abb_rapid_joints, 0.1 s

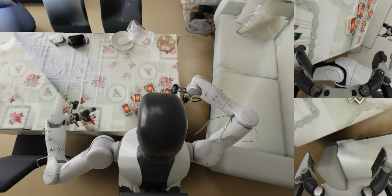R joints 12 -31 -13 -105 -6 -20 76, 397 -249 122, 3 10 -99, 93 -38 0, 120. L joints 128 -37 -127 -94 -32 -5 -76, 270 424 115, 39 -72 -58, 28 -50 82, 120. Camera -16 34 1228, 35 0 -94, 1 -100 0
T_ROB_R: MoveAbsJ [12.0,-31.2,-13.0,-105.2,-5.5,-20.1,75.9], vmax, fine, tool0;
T_ROB_R: g_MoveTo 120.1;
T_ROB_L: MoveAbsJ [127.6,-36.6,-127.5,-93.6,-31.8,-4.9,-76.0], vmax, fine, tool0;
T_ROB_L: g_MoveTo 119.9;

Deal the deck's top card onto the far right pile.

T_ROB_R: MoveAbsJ [15.4,-28.7,-15.5,-107.1,-4.7,-20.8,75.6], vmax, fine, tool0;
T_ROB_R: g_MoveTo 119.7;
T_ROB_L: g_MoveTo 120.1;
